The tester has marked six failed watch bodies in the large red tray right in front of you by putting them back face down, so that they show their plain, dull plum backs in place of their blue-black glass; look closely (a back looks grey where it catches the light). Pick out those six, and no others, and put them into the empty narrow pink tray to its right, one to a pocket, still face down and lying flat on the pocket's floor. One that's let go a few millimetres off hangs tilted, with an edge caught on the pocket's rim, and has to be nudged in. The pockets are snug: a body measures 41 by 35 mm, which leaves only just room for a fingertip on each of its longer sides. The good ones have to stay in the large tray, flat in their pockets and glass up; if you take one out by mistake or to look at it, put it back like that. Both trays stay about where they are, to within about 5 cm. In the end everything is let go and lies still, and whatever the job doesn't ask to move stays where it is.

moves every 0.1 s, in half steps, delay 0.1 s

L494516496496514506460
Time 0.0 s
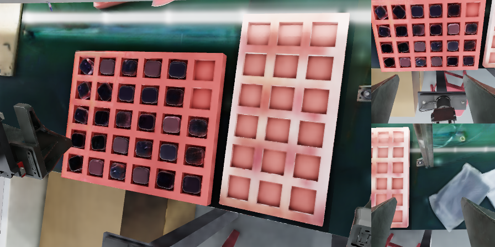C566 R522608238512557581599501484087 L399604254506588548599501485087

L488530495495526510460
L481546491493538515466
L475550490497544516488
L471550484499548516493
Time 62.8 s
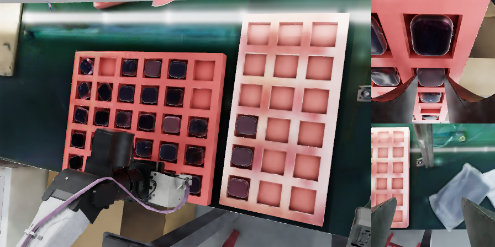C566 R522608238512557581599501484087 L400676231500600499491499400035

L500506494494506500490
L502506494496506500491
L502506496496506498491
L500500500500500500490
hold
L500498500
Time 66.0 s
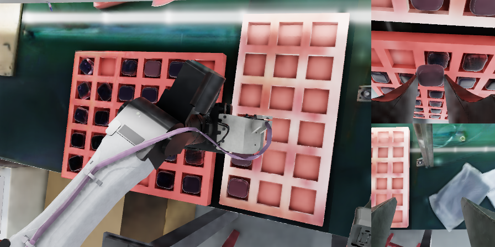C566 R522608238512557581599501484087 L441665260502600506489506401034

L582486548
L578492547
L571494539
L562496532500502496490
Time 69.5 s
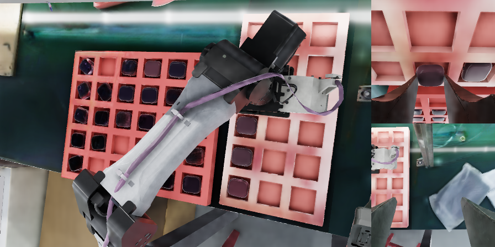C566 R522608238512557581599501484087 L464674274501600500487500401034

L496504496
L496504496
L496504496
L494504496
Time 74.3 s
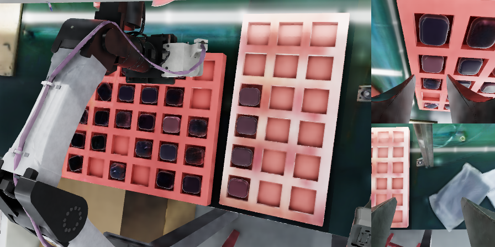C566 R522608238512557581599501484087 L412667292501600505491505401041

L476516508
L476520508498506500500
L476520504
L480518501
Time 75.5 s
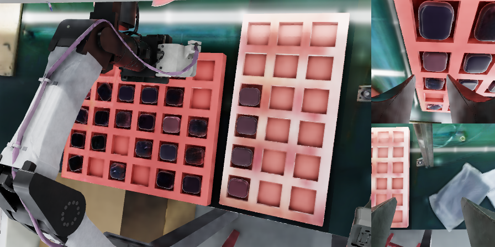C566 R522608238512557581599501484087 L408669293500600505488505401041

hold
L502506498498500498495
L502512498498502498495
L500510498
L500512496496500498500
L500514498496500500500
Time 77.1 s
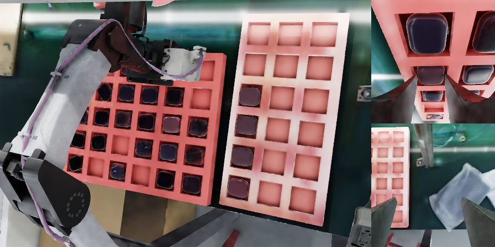C566 R522608238512557581599501484087 L408676292500600500485500401037

L500520496494502500500
L500510498496502500500
L502502500498502500500
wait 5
L502502504
L502502504
hold
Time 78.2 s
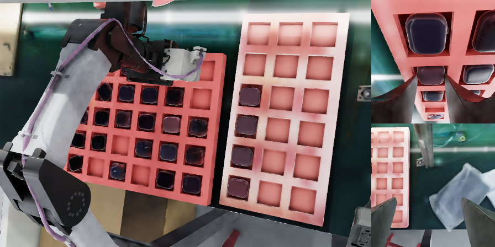C566 R522608238512557581599501484087 L408676292500600499484499401037

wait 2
L500506498498496498500
L500512496498492498500
L500512496498492500500
L502510494498492500500
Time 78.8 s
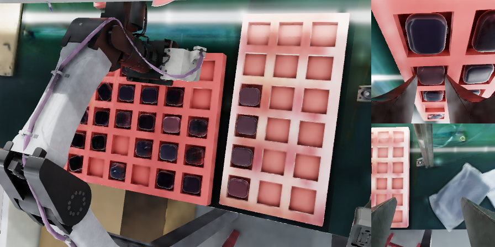C566 R522608238512557581599501484087 L408676292500600499484499401037

L500510496498494498500
L500510496498494498500
L500508496498494500500
L500508496498494500500
L500508496498494498500
L500508496
L500508496498494500488
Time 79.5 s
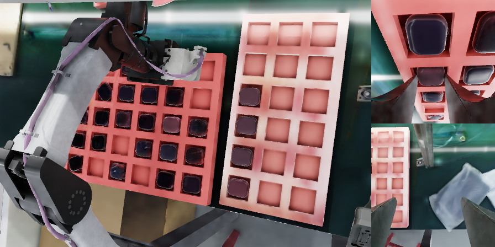C566 R522608238512557581599501484087 L408676292500600498485498401036

L500508496498494500488
L500504496500494500490
L500504496500494498491
L500506496500494500491
L500500500500500500490
hold
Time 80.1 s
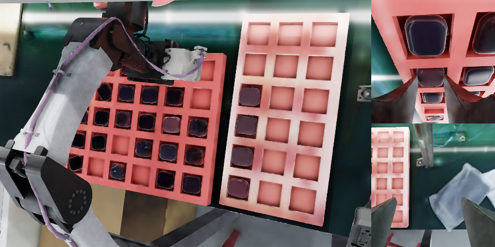C566 R522608238512557581599501484087 L408676292500600498485498401034

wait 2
L500472506508500499490
L501446512514500497490
L503430514520500497490
L503412516524500496490
L518392501522500496490
L531378482518500495490
L547396461514500495490
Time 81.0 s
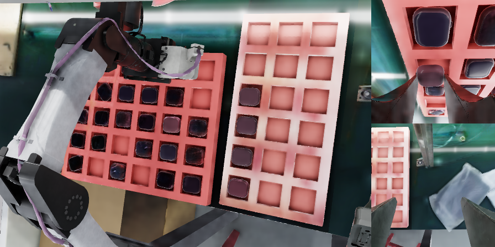C566 R522608238512557581599501484087 L408671292500600502485502401034

L567418449514500495490
L572438437510500495490
L569452433508498495490
L566458435510496495490
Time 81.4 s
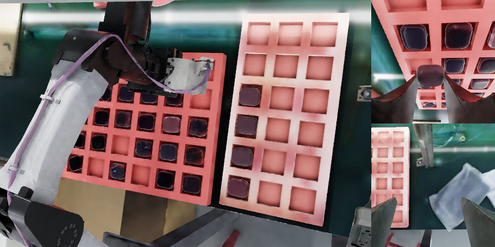C566 R522608238512557581599501484087 L417664284501600502483502402034

L564458437510494495490
L566458435510494495490
L566460435512494493490
L564462435510494493490
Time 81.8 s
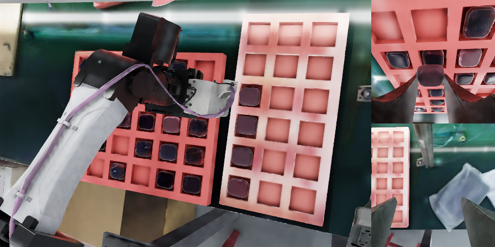C566 R522608238512557581599501484087 L427664273501600501482501402034

L563464433510494493490
L564466435510494493490
L563468433510494493490
L562470435510494493490
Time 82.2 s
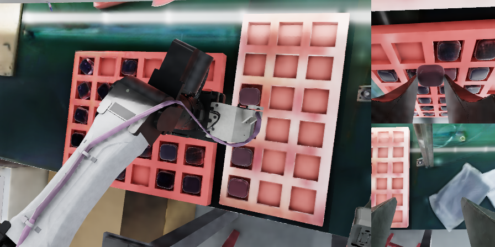C566 R522608238512557581599501484087 L437664263501600501482501402034

L561472433508494493490
L560472436508494493490
L560474436507492491490
L560474436509492491490
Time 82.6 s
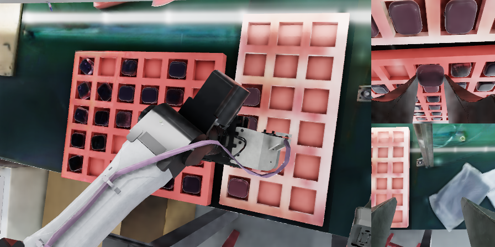C566 R522608238512557581599501484087 L447665253501600500481501402034

L559474434507492491490
L559476434507492491490
L559478434507492489490
L560480436507492489490
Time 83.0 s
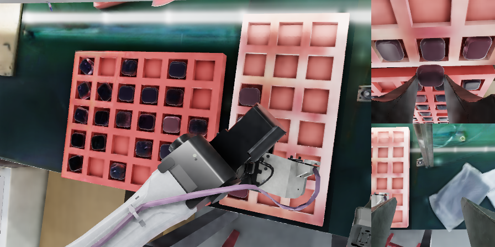C566 R522608238512557581599501484087 L457667242502600501481501402034

L556482438505494492490
L548484444505494492490
L541488453503494492490
L530488466504492494490
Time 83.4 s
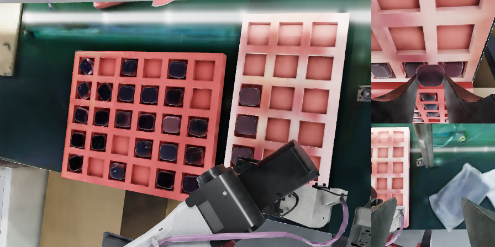C566 R522608238512557581599501484087 L466667233504600502481502402034

L524494472502494494490
L522498476502496494490
L520500476
L514500477
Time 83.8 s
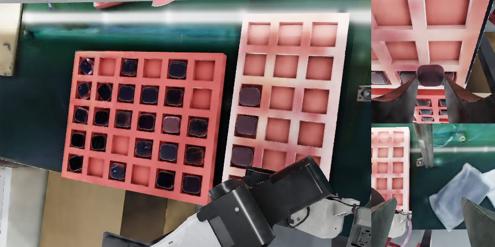C566 R522608238512557581599501484087 L470668229506600502483503402034

L513500479
L509502481502496498490
L509504481
L509504481502494498490
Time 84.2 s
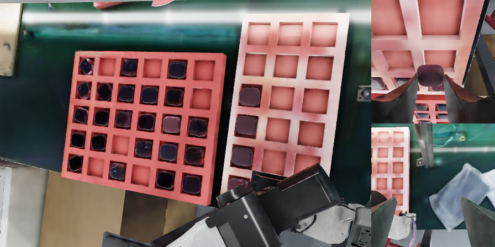C566 R522608238512557581599501484087 L472669227506600502484503401034

L505500486
L501496490
L499494492
L501492492
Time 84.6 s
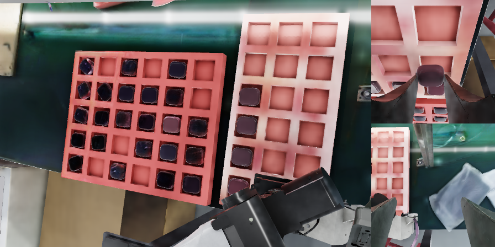C566 R522608238512557581599501484087 L473671226506600502486503401034

L499492492
L502490494
L502490498
L502488502
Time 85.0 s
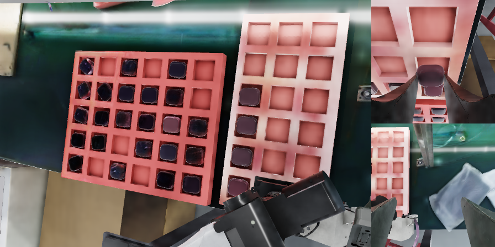C566 R522608238512557581599501484087 L473671225506600502486503401034

L500488504
L500488504
L502488504
L502492502
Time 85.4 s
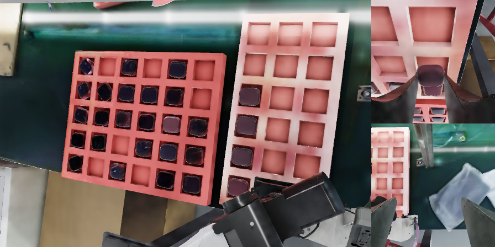C566 R522608238512557581599501484087 L473671225506600502486503401034

L502496502
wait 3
L498506500498502502490
L498512500498504504490
L496516500496506506490
L496520500497504508490
L494526498495504508490
L494532498495504510490
L492534497495504512490
L492532499495504510490
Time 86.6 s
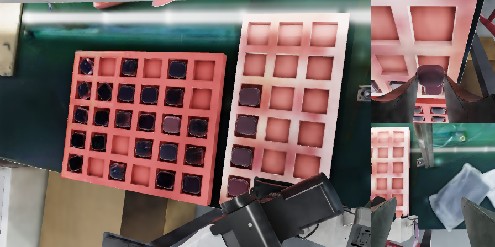C566 R522608238512557581599501484087 L473671225506600502486503401034

L494526498495504508490
L494524498495504508490
L496522498497504508490
L494522498497504508490
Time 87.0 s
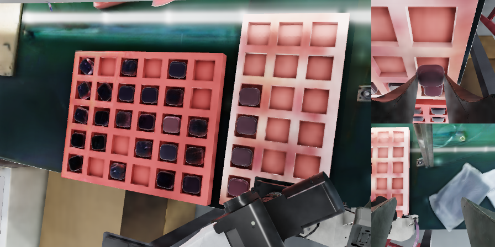C566 R522608238512557581599501484087 L472672225505600502486503401034

L496518498496504506490
L498508500
hold
hold
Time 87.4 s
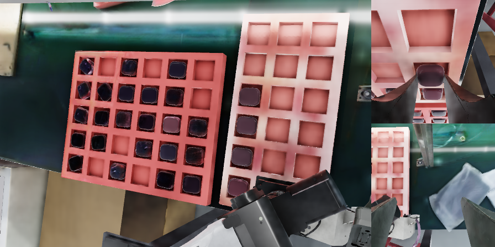C566 R522608238512557581599501484087 L472674225502600500484501401034

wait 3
L504498502
L504498502
L504498502
hold
hold
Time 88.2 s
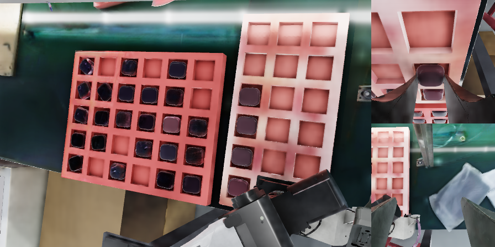C566 R522608238512557581599501484087 L472674225502600500483501401034

hold
L500500500500498500514
L500500500500498500507
hold
hold
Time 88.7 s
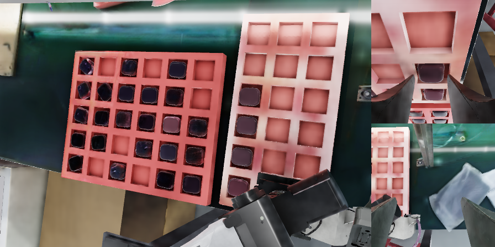C566 R522608238512557581599501484087 L472674225502600500483501401043

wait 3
L504478502504500494500
L510456505507500485500
L510440505507500485500
L510424505507500487500
L489418519505498490500
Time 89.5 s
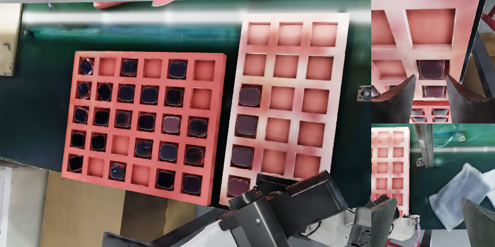C566 R522608238512557581599501484087 L473671225504600501483502401041

L466422534505498492500
L443442546506500494500
L434458559508500493500
L426474555506504496500
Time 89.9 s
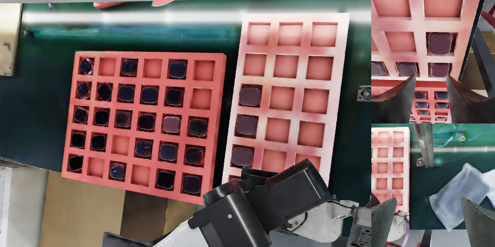C566 R522608238512557581599501484087 L468662230506600503487504401041

L415488548504506500500
L413496544502508502500
L413498544502508502500
L415500544504508502500
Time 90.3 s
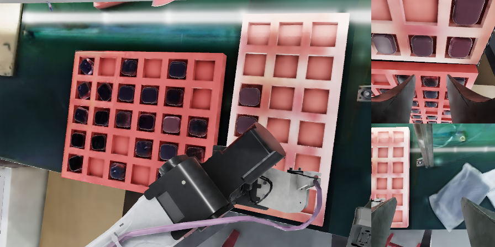C566 R522608238512557581599501484087 L456661239505600504489504401041

L417502544504508502500
L419504546504508500500
L419506546506508500500
L419506546506508500500
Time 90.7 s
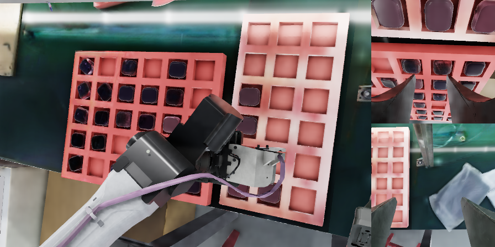C566 R522608238512557581599501484087 L443663247504600504489504401041

L421506544504510500500
L425506541504510502500
L434510535504510502500
L444512524502510502500
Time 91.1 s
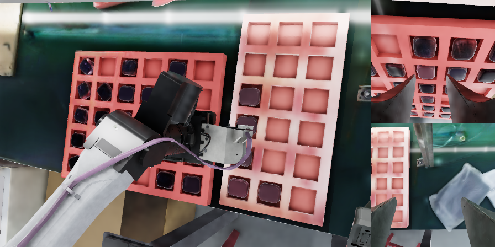C566 R522608238512557581599501484087 L432664256504600506490506401041

L457512515500508502500
L463516509500506502500
L468520506
L468524504
